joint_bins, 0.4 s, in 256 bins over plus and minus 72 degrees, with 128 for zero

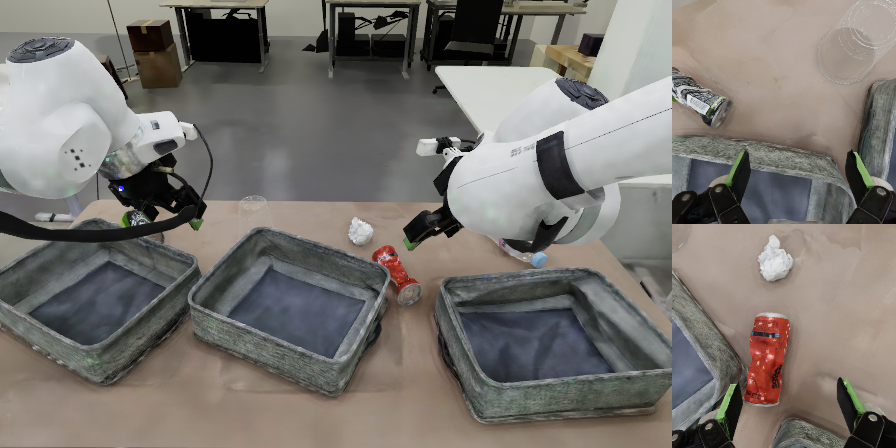R joints 31 -14 -6 -151 18 165 -18, 476 -185 117, 38 30 -87, 51 -86 -7, 87. L joints -15 -16 0 -146 -1 153 3, 499 262 129, 36 -12 -92, -27 -96 2, 87. Camera -84 -24 553, 81 0 -59, 1 -100 1

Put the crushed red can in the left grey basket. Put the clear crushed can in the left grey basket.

133 135 121 144 150 107 134 255 139 158 126 175 138 78 81 255
